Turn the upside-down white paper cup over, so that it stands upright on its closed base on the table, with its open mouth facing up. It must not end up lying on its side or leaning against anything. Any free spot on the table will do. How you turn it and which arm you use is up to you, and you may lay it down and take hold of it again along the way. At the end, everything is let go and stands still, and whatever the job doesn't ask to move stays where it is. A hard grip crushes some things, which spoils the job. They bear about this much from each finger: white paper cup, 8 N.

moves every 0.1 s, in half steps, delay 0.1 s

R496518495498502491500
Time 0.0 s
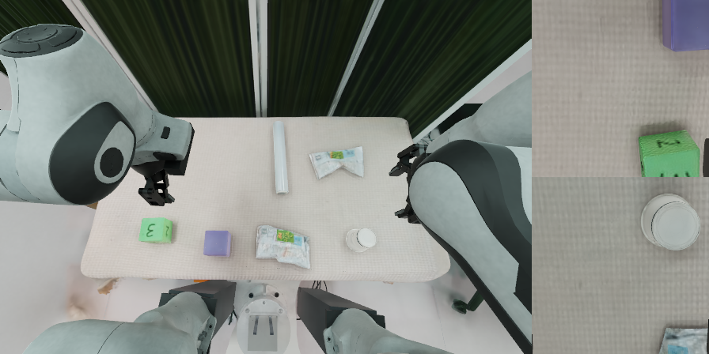C568 R572622288501600500494501400085e565538169 L448625294501600496496496400085e441538178

R494538492495506481500
R486574485492512461500
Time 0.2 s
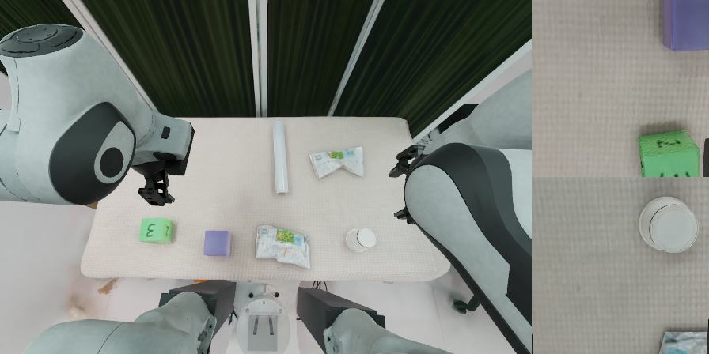C568 R571624287505600499493500400085e565538170 L448625294501600496496496400085e441538178

R484596482491516449500
R481606479490516445500
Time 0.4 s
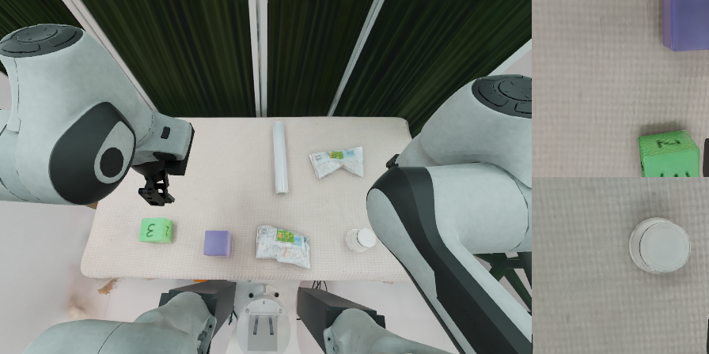C568 R571629286515599497490498401085e563537171 L448625294501600496496496400085e441538178

R482602481489516447500
R486596485489516447500
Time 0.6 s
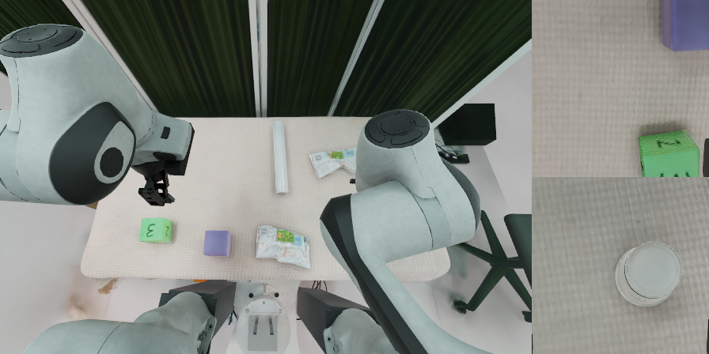C568 R568641283535593491483497401085e558535178 L448625294501600496496496400085e441538178

R482598486489516447500
R482590486490514452500
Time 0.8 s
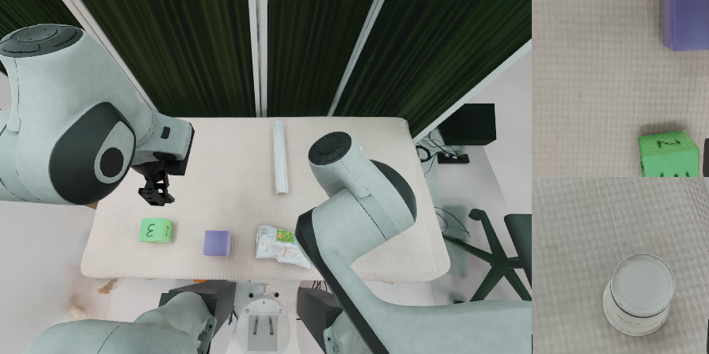C568 R566654280555582484476497403085e555532196 L448625294501600496496496400085e441538178

R484582489491514456500
R490554497494510469500
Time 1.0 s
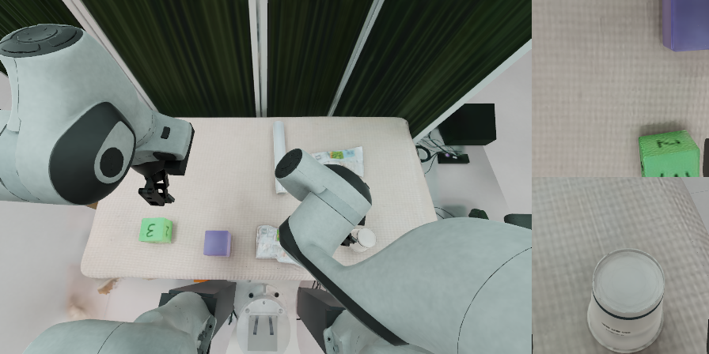C568 R564663277567571478470498405085e557532215 L448625294501600496496496400085e441538178

R491536502497506480500
R498508504501502492500
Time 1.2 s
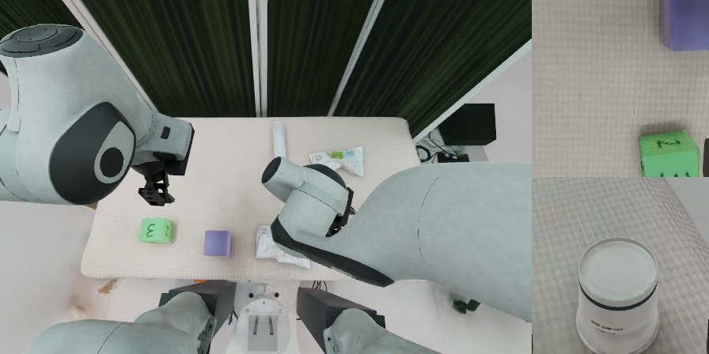C568 R563669277573563473467499406085e560535231 L448625294501600496496496400085e441538178

hold
hold
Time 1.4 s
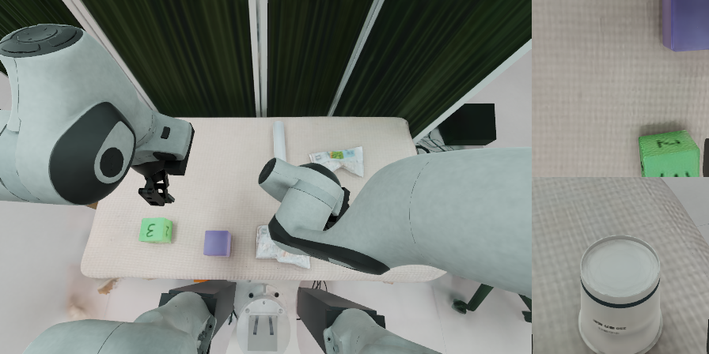C568 R563670277575561473467500406085e560536234 L448625294501600496496496400085e441538178

hold
hold
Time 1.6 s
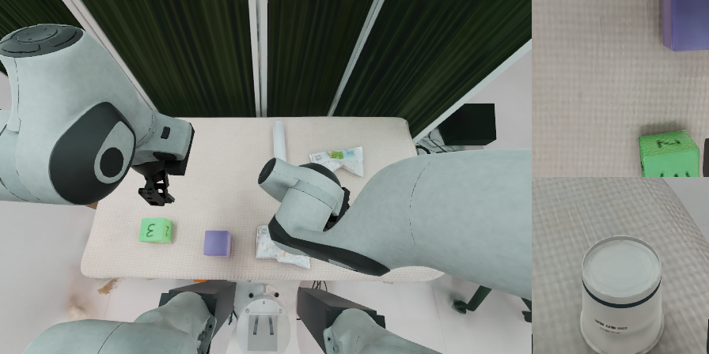C568 R563670277575561474467500406085e560536234 L448625294501600496496496400085e441538178

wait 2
R511510494
R521518491
R545538486
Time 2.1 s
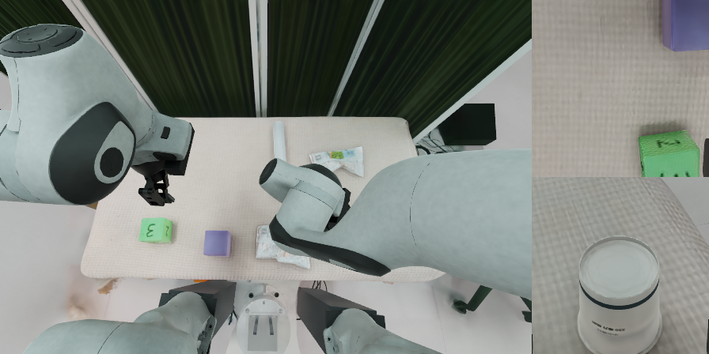C568 R564671276574561473466500406085e561536234 L448625294501600496496496400085e441538178

R558550483
R559554482
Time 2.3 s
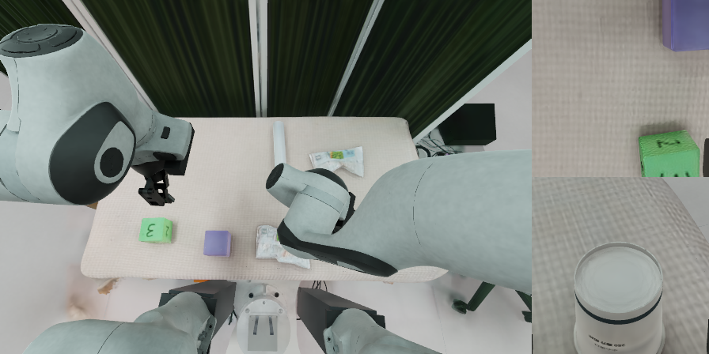C568 R569674275574561473466500406085e562537236 L448625294501600496496496400085e441538178

R552548485
R532530493
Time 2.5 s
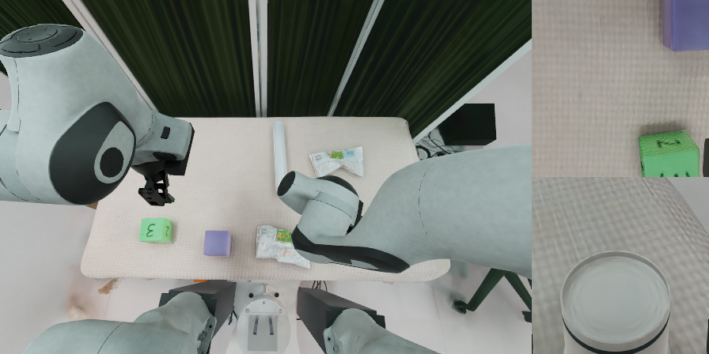C568 R575680272574561473466499406085e564538239 L448625294501600496496496400085e441538178

R522520493
R509508498
